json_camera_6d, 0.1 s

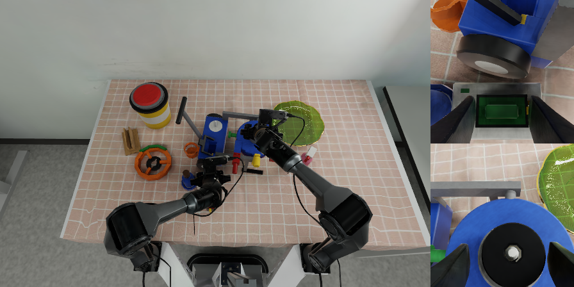R 164 -49 880, 6 -20 98, 99 11 -4, 67. L -21 122 915, -5 -12 99, 99 -10 4, 45. Camera 947, -2 -47 -88
{"right": {"position": [0.164, -0.049, 0.880], "rotation": [0.099, -0.974, -0.204, 0.993, 0.109, -0.041], "gripper": 0.067}, "left": {"position": [-0.021, 0.122, 0.915], "rotation": [-0.093, -0.988, -0.124, 0.994, -0.099, 0.042], "gripper": 0.045}}

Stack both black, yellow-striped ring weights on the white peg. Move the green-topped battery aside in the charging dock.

{"right": {"position": [0.166, -0.049, 0.889], "rotation": [0.096, -0.973, -0.208, 0.993, 0.109, -0.050], "gripper": 0.067}, "left": {"position": [-0.022, 0.125, 0.923], "rotation": [-0.104, -0.988, -0.117, 0.993, -0.109, 0.035], "gripper": 0.045}}
